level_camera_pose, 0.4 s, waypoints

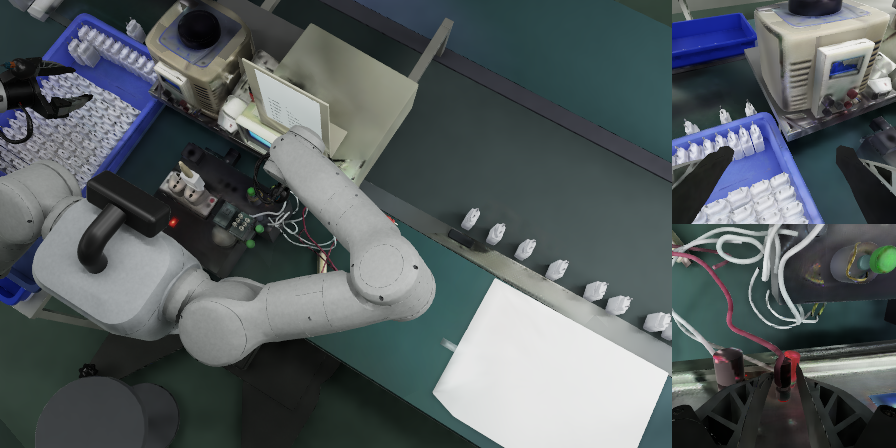R -82 1178 428, -3 98 21, -83 -14 54, 23. L -557 1081 612, 64 60 48, 59 1 -81, 82. Camera 1364, 0 96 26, 100 0 0
R480795357497598521417486554023 L361770403564560548559501419082

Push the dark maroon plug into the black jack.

R480795357497598521417486554000
